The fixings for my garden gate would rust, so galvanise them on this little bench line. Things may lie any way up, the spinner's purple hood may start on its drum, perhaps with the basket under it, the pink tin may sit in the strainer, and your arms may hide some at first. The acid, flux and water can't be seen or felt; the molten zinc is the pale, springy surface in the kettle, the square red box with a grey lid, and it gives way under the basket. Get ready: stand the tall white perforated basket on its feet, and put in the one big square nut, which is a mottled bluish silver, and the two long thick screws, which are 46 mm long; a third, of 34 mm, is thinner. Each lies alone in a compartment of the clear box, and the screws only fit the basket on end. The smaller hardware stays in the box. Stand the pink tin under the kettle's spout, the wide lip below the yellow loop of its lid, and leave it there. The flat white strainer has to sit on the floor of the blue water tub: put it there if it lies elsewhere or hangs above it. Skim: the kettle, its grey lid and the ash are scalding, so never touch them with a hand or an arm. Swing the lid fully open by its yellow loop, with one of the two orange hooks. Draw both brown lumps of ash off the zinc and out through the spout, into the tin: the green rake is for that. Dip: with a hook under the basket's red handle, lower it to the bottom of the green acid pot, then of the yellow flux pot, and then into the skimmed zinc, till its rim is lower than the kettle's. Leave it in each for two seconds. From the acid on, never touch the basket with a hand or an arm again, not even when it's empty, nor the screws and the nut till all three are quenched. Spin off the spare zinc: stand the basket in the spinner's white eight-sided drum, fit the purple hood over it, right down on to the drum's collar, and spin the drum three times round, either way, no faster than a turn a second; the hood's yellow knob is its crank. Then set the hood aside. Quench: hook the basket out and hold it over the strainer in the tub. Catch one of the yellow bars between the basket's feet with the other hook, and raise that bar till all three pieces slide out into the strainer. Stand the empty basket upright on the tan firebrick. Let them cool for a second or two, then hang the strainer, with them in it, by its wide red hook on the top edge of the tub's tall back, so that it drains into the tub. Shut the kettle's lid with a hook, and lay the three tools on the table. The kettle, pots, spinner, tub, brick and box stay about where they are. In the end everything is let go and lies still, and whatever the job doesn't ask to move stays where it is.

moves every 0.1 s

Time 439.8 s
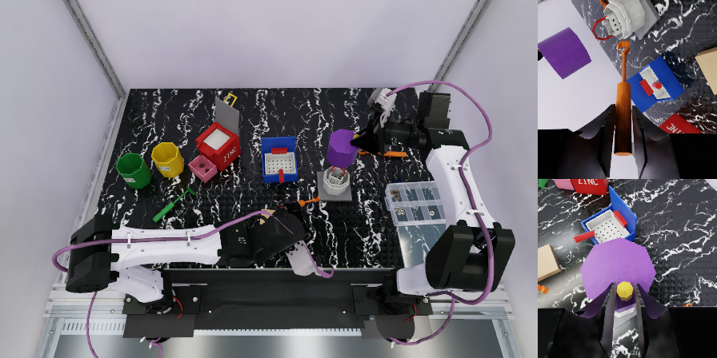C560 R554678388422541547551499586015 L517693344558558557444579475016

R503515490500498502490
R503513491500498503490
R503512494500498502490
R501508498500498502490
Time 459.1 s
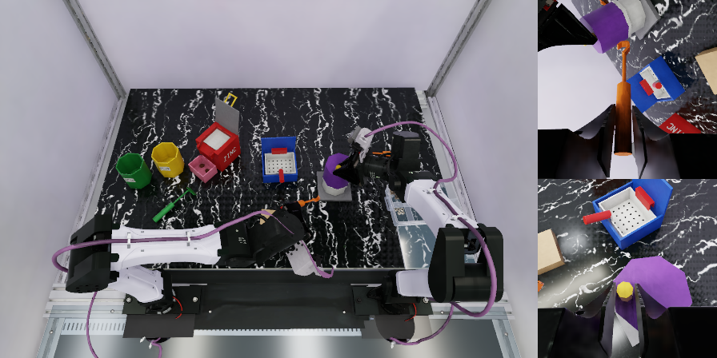C560 R546703380419538544548500588015 L517693344558558557444579475016

R506503493
R511503493
R515503494500499500490
R519502501
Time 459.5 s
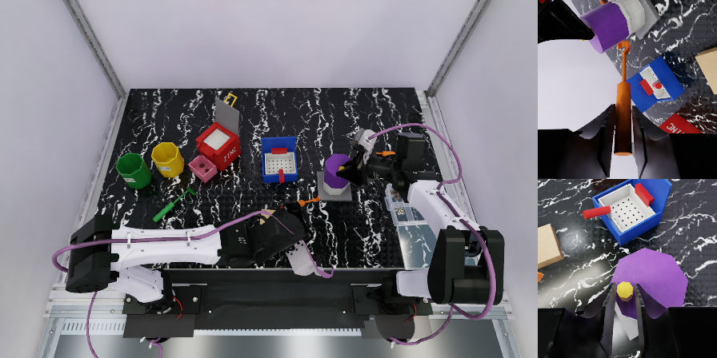C560 R548703379418538544547499588015 L517693344558558557444579475016

R522501508
R520501515
R518501519
R513501523
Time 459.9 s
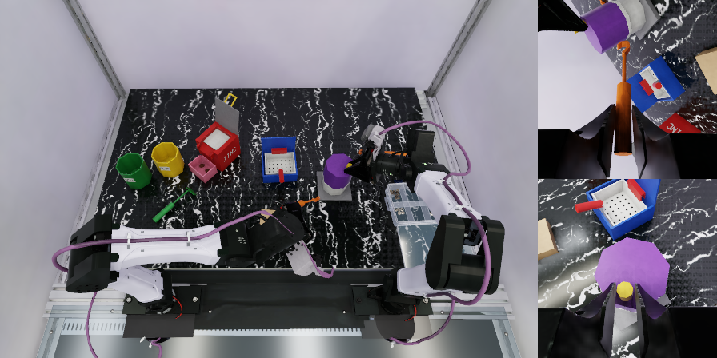C560 R554703382417537542546501589015 L517693344558558557444579475016

R509501526502501499490
R500501528
R492502529501501498490
R486502528
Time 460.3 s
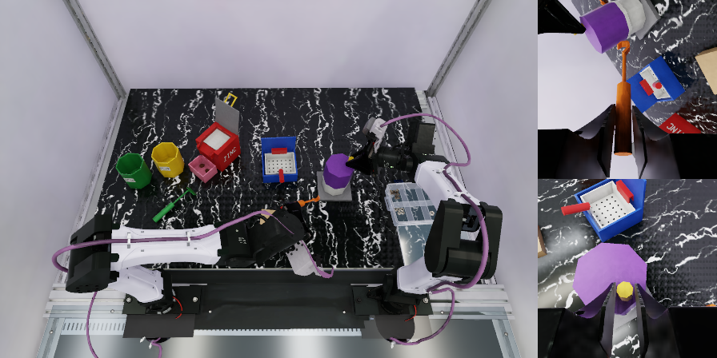C560 R555703388418537543546501589015 L517693344558558557444579475016

R481502526
R476503518
R474504511
R474504502500502500490
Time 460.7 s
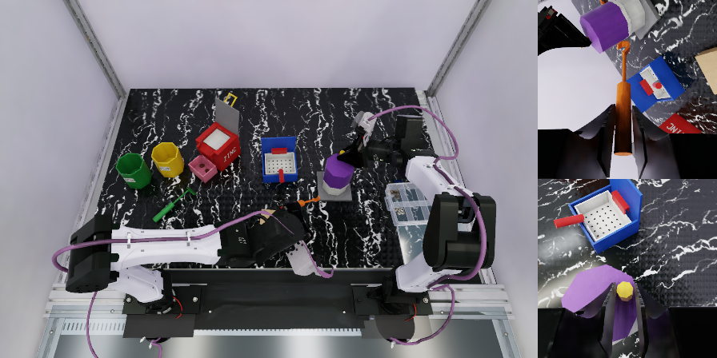C560 R548702392418538543546499589015 L517693344558558557444579475016

R475505495
R480505488499503501490
R486504485500504499490
R493504484500504499490
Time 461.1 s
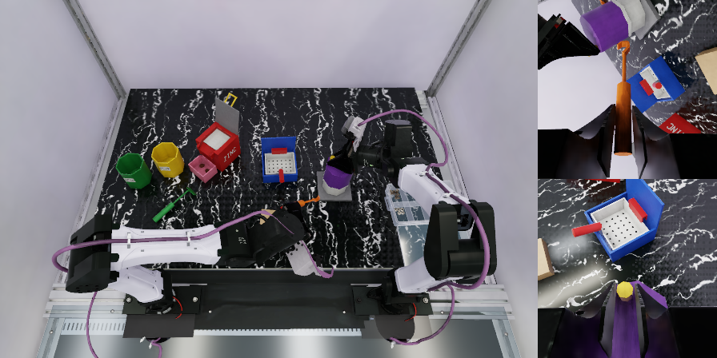C560 R542703387417537541545500589015 L517693344558558557444579475016

R497504483500504499490
R503505481
R507506479499502499490
R513505482
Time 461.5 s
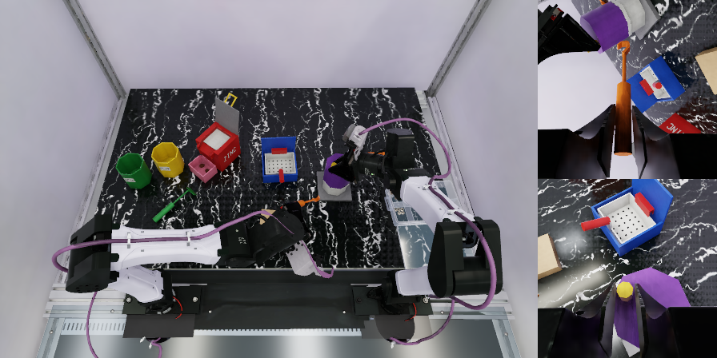C560 R543703381418538544547499588015 L517693344558558557444579475016

R517505484
R521503490
R523501496500499501490
R523501503
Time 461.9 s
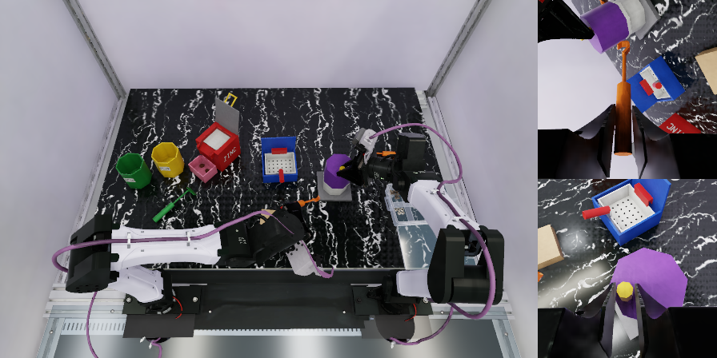C560 R548703379418537544547500588015 L517693344558558557444579475016

R523500510
R518500516
R516501520
R509501524
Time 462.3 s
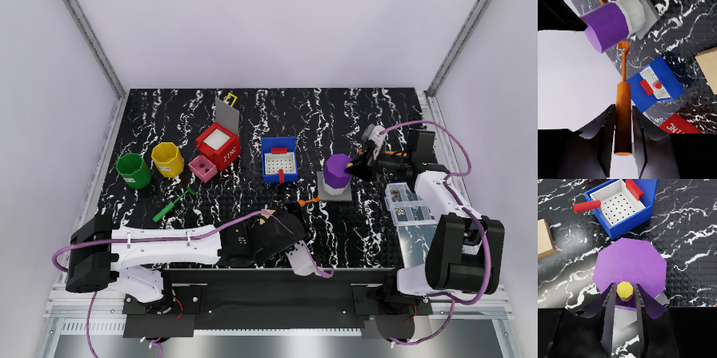C560 R554703382418537543547501588015 L517693344558558557444579475016

R503500528
R496501529
R491501529501501498490
R484501525
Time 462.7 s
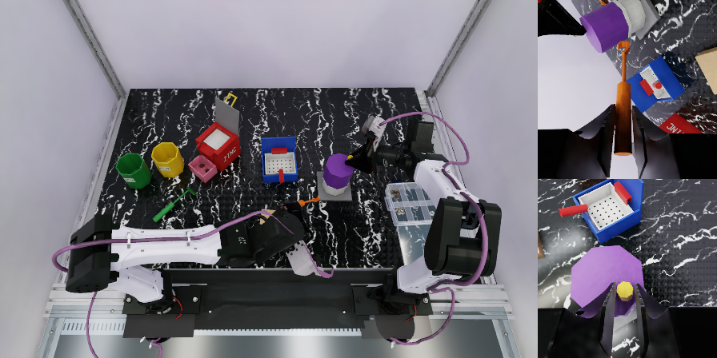C560 R555703389418537543546500589015 L517693344558558557444579475016

R479501522
R477503514
R477504508
R480504504
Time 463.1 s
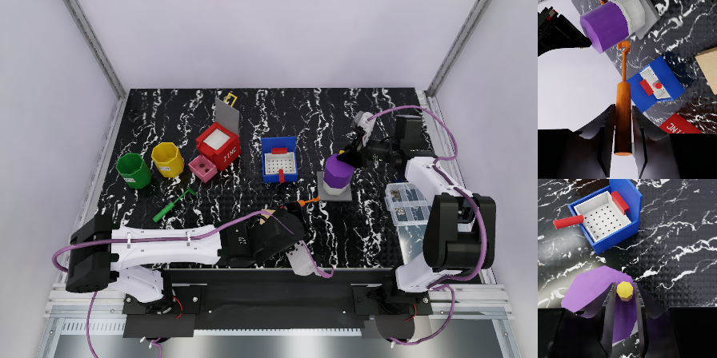C560 R548702392418538543546499589015 L517693344558558557444579475016

R484504500
R489503498
R493502497
R495501496500503499490
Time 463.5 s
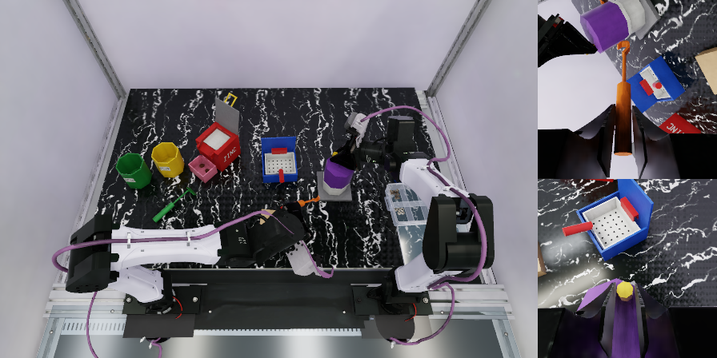C560 R544703391417537541545500589015 L517693344558558557444579475016

R496501496500503499490
R499501499500504499490
R502501502500504499490
R504501504500504499490
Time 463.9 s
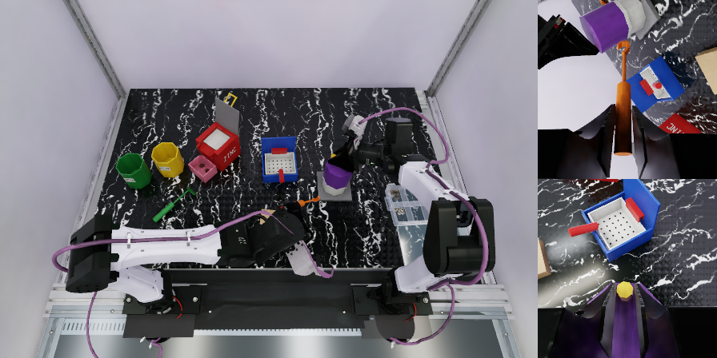C560 R543703389417537541544500590015 L517693344558558557444579475016

R504501504500504499490
R504501504500504499490
R503501504500504499490
R503501504500504499490
R503501504500504499490
R503501503500503499490
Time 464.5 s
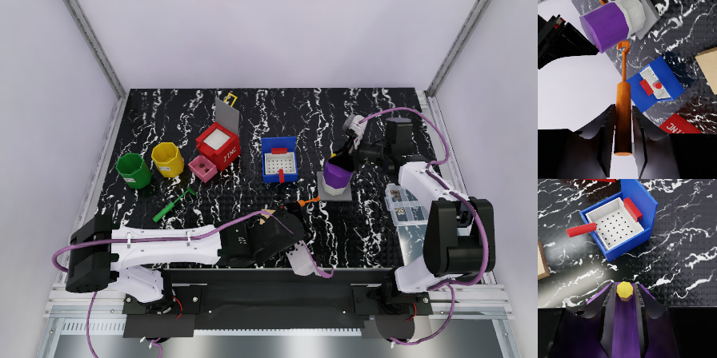C560 R543703390418538542546501589015 L517693344558558557444579475016

R502500502
R502501501
hold
hold
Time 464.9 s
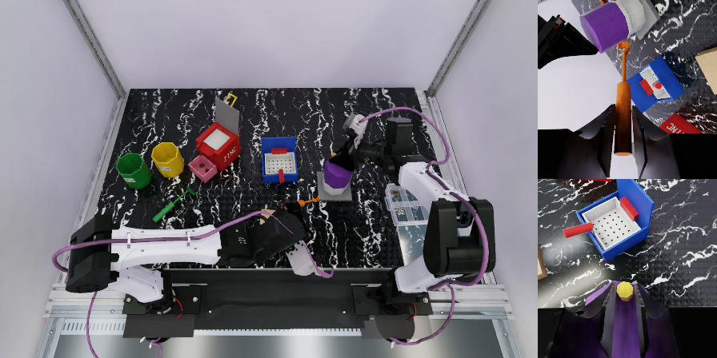C560 R544703390418538544547500588015 L517693344558558557444579475016

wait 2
R500497499501499500490
R500494498502499500490
R500494497
R499493496
R499491496503499500490
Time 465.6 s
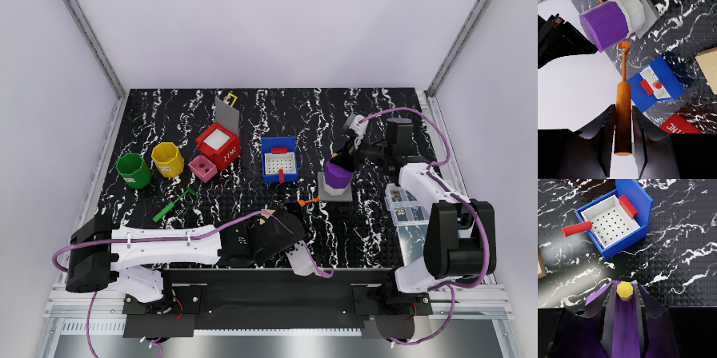C560 R544703390419539545548500588015 L517693344558558557444579475016

R498489497504499501490
R498487497505498501490
R498485498505498501490
R497483500506498501490
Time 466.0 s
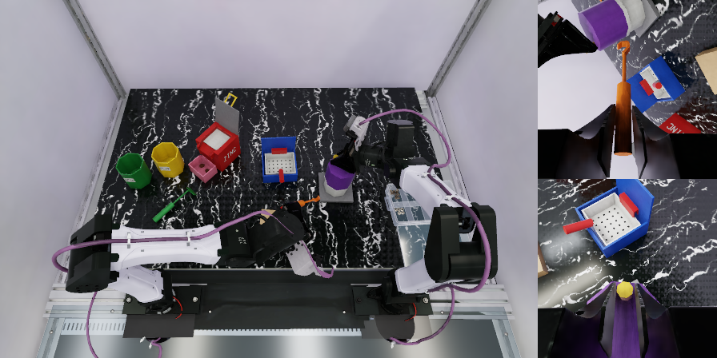C560 R545703389420539545549500587015 L517693344558558557444579475016

R497481501507497502490
R496481502507497502490
R496481503507497502490
R495481503507497502490
R496481503507497502490
R496481503507497502490
R496481503507497502490
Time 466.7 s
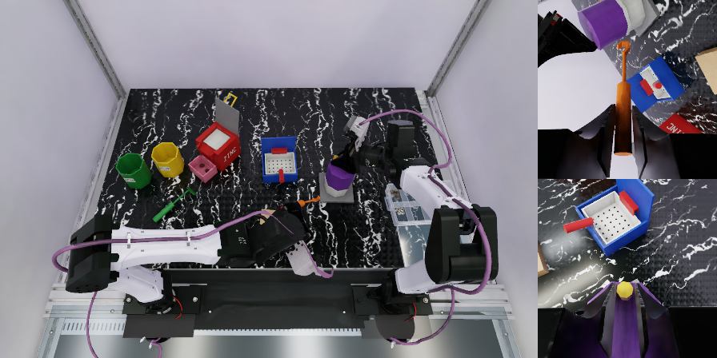C560 R545703388421540546550500587015 L517693344558558557444579475016

R496481503507497502490
R496482504507497502490
R496484504507497502490
R496487505506497502490
